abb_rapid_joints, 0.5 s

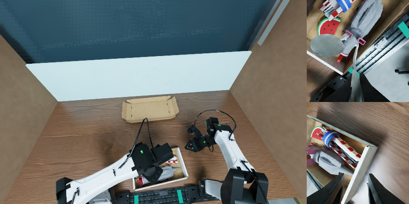R joints -13 76 54 -70 -36 -37, 216 -199 141, 11 59 -80, 43 -75 -50, 29. L joints -68 82 81 -86 2 -24, 84 24 208, 0 -6 -100, -69 -73 4, 7. Camera -45 9 872, 65 -4 -76, -8 -100 -2
T_ROB_R: MoveAbsJ [-12.5,76.3,53.6,-69.5,-36.4,-37.4], vmax, fine, tool0;
T_ROB_R: g_MoveTo 29.3;
T_ROB_L: MoveAbsJ [-68.1,81.7,81.0,-86.1,2.4,-24.1], vmax, fine, tool0;
T_ROB_L: g_MoveTo 7.2;

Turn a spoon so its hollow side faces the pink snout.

T_ROB_R: MoveAbsJ [-8.7,79.9,52.2,-70.4,-42.0,-39.9], vmax, fine, tool0;
T_ROB_R: g_MoveTo 28.3;
T_ROB_L: MoveAbsJ [-68.2,82.4,83.1,-87.2,1.9,-46.3], vmax, fine, tool0;
T_ROB_L: g_MoveTo 0.0;
